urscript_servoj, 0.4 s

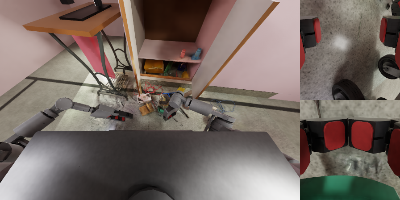R joints 138 -94 18 55 44 -81 22, 481 -203 18, 0 -1 -100, -56 83 -1, 1. L joints -89 -49 115 -109 -73 65 -23, 427 223 158, 6 -69 -73, -6 -73 68, 106. Torso joints 10. Base. Camera 139 1 931, 54 0 -84, 0 -100 0
servoj([2.4050, -1.6419, 0.3085, 0.9662, 0.7684, -1.4215, 0.3859]) # right
rq_move(251) # right
servoj([-1.5534, -0.8634, 2.0131, -1.9036, -1.2746, 1.1294, -0.4021]) # left
rq_move(0) # left
set_torso([0.010])
set_base([0.000, 0.000, 0.0000])

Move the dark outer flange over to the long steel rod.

servoj([2.3983, -1.6472, 0.3018, 0.9442, 0.7672, -1.4012, 0.3793]) # right
rq_move(255) # right
set_base([0.000, 0.000, 0.0004])
